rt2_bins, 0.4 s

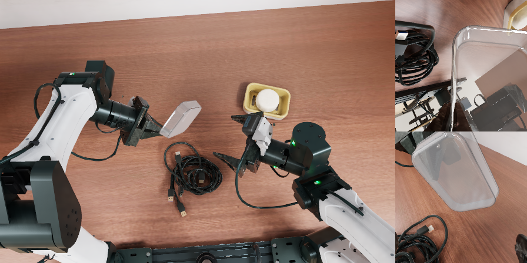R 268 -52 166, 49 83 -28, 86 -51 0, 95. L 300 97 143, -14 -79 -60, 68 -51 52, 1. Camera 72 30 786, 32 -2 -95, -7 -100 0

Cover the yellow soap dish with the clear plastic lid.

0 128 128 128 128 128 128 0 101 92 136 144 213 153 255
